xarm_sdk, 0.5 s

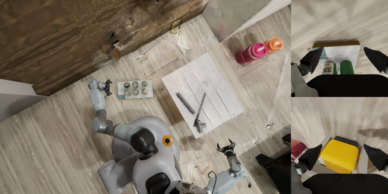R 534 -244 202, 32 43 -84, -93 -3 -37, 92. L -123 651 88, 25 -12 -96, 47 88 2, 92. Camera 93 363 1501, 2 4 -100, 88 -48 0
right.set_servo_cartesian([533.6, -244.4, 202.3, -156.2, 23.2, -78.3])
right.set_gripper_position(850)
left.set_servo_cartesian([-122.7, 650.6, 87.6, 179.1, 15.7, 151.4])
left.set_gripper_position(850)

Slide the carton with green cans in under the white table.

right.set_servo_cartesian([533.7, -244.5, 202.4, -156.2, 23.2, -78.3])
left.set_servo_cartesian([-121.4, 648.0, 56.8, 179.8, 15.8, 154.4])
